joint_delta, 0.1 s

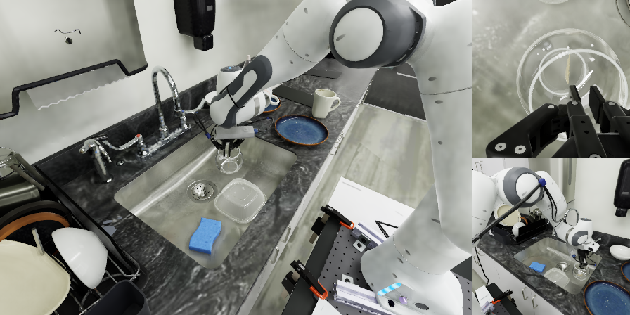R joints -6 38 -5 -107 4 146 30, 631 -117 -62, 3 0 -100, 71 71 2, 17. Camera 203 456 543, 42 -63 -66, -81 -59 5

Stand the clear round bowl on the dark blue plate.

R504483496492496474504501
